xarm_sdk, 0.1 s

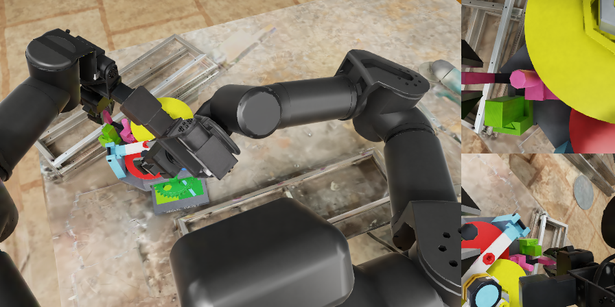R 399 77 290, 55 46 -70, 64 -77 0, 37. L 615 160 199, 19 18 -97, -68 73 0, 26. Camera 12 44 877, 48 -18 -86, -35 -94 0
right.set_servo_cartesian([398.8, 77.2, 289.8, 179.8, -45.5, 40.0])
right.set_gripper_position(298)
left.set_servo_cartesian([615.2, 160.0, 198.9, 179.9, 14.9, -137.2])
left.set_gripper_position(209)

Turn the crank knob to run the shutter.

right.set_servo_cartesian([399.8, 78.3, 287.8, 180.0, -45.3, 40.0])
right.set_gripper_position(306)
left.set_servo_cartesian([616.1, 161.0, 196.7, 179.8, 15.0, -137.1])
left.set_gripper_position(203)
